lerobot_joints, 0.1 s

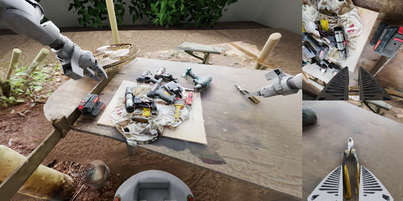R joints 57 -67 -150 -55 90 -15 28, 630 -624 26, 57 2 -82, 21 -97 12, 49. L joints -91 69 146 -102 30 -43 -31, 578 275 194, 42 -25 -87, -6 95 -30, 29. Base. Head 0 45. Camera 48 24 559, 71 0 -71, 0 -100 0
{"right_j1.pos": 57.0, "right_j2.pos": -66.7, "right_j3.pos": -149.6, "right_j4.pos": -55.4, "right_j5.pos": 89.8, "right_j6.pos": -15.2, "right_j7.pos": 27.8, "right_grip.pos": 41, "left_j1.pos": -91.0, "left_j2.pos": 69.2, "left_j3.pos": 145.6, "left_j4.pos": -102.1, "left_j5.pos": 29.8, "left_j6.pos": -43.0, "left_j7.pos": -30.9, "left_grip.pos": 24, "forward.pos": 0.0, "left.pos": 0.0, "turn_left.pos": 0.0, "pan.pos": 0.0, "tilt.pos": 45.2}

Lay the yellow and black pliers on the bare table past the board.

{"right_j1.pos": 56.1, "right_j2.pos": -66.4, "right_j3.pos": -149.4, "right_j4.pos": -55.0, "right_j5.pos": 90.0, "right_j6.pos": -14.8, "right_j7.pos": 27.8, "right_grip.pos": 51, "left_j1.pos": -91.0, "left_j2.pos": 69.2, "left_j3.pos": 145.6, "left_j4.pos": -102.1, "left_j5.pos": 29.8, "left_j6.pos": -43.0, "left_j7.pos": -30.9, "left_grip.pos": 25, "forward.pos": 0.0, "left.pos": 0.0, "turn_left.pos": 0.0, "pan.pos": 0.0, "tilt.pos": 45.1}
